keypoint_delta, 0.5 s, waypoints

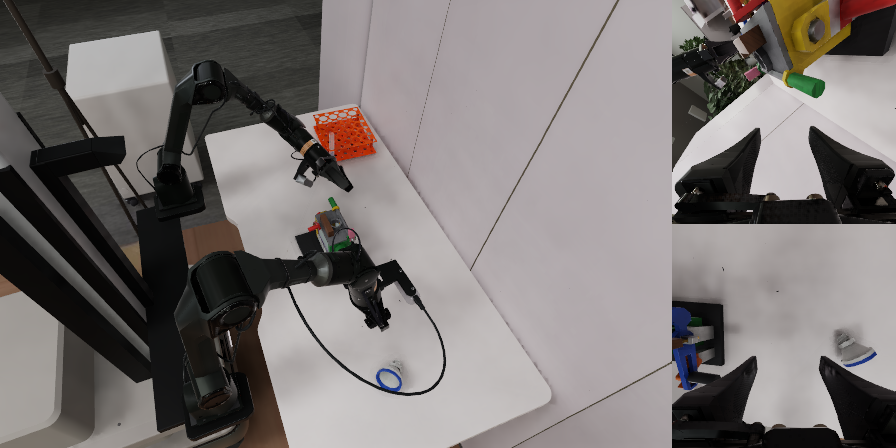R 74 838 432, 15 98 14, 46 5 -89, 79. L 26 791 766, 67 32 -67, 22 78 59, 60. Camera 959, 0 78 63, 100 0 0

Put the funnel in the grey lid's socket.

R523509435584469532412520527 L500500500501503503499496497
